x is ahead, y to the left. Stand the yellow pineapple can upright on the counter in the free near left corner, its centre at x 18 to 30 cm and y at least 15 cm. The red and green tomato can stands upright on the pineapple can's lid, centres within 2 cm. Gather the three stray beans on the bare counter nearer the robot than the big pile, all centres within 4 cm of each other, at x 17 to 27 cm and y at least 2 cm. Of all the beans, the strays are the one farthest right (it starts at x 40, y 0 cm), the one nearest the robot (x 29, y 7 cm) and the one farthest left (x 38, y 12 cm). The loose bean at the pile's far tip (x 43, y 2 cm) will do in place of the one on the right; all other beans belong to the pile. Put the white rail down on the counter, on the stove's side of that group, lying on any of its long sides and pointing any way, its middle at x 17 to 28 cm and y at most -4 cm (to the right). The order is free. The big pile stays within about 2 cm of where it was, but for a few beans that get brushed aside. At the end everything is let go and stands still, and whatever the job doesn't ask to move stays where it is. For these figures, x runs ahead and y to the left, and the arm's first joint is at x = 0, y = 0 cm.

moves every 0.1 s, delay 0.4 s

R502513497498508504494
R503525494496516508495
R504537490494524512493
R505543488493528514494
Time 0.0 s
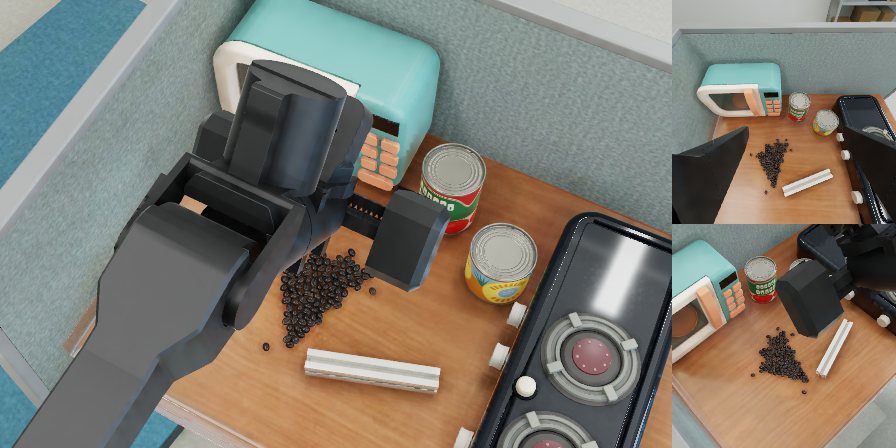C560 R502649350534566567588502453087

R505546488493530515490
R505546488493530515500
R505545488493530515490
R504545488492530515500
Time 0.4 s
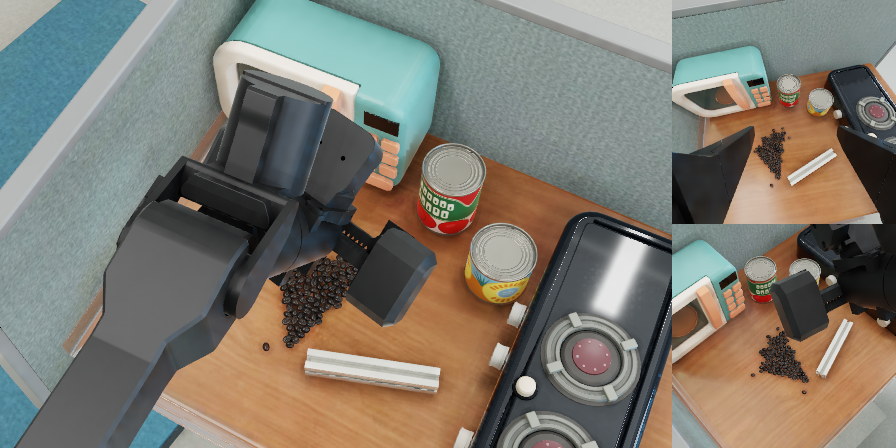C560 R504659347541574554574507433073

R504545488492530515489
R504544489493530514500
R504544489493530514489
R503545490493529514500
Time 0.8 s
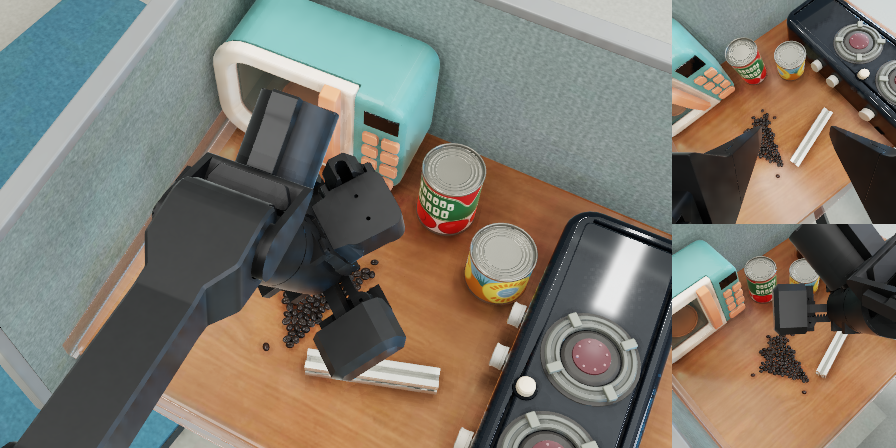C560 R506678342542586527538510408059

R502537494496518509500
R501529498499506503505
R501514500
R500505500
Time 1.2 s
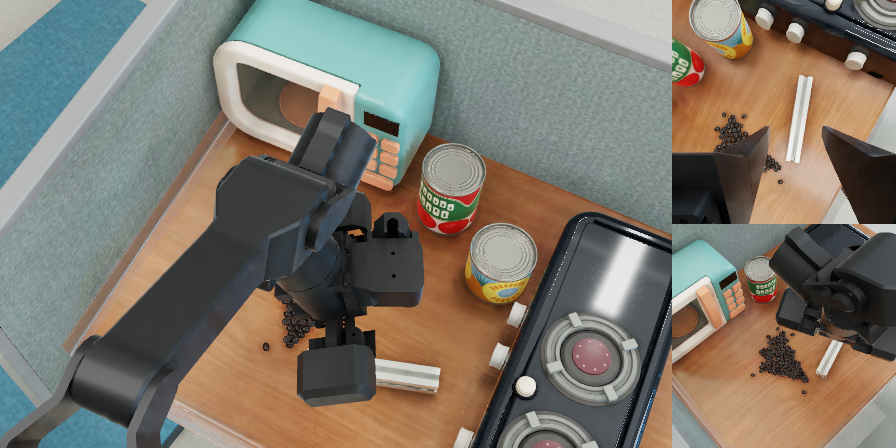C560 R508696337531595501495503400044

hold
hold
hold
R502511500500501501500
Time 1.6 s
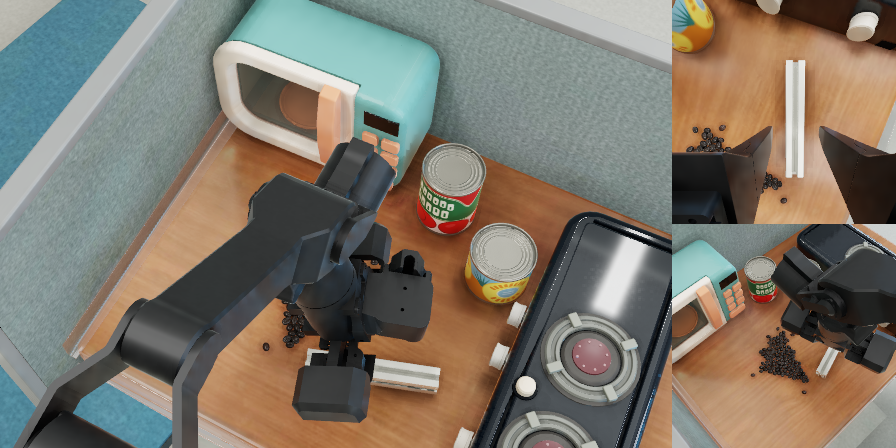C560 R509706335526597496484500401043

R503524500
R504526500
R504522500
R502511500500500500466
R500504499500500500466
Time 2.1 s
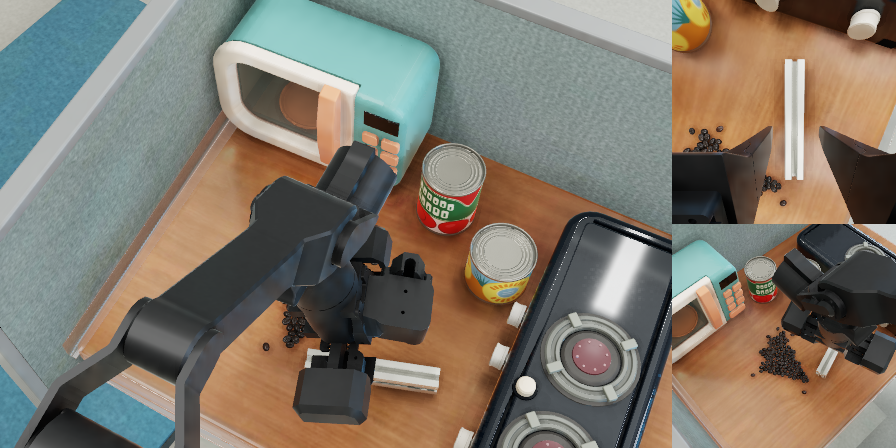C560 R509708335525597496483500401043

R500500500500500500480
R500500500500500500491
R500500500500500500491
R500500500500500500491
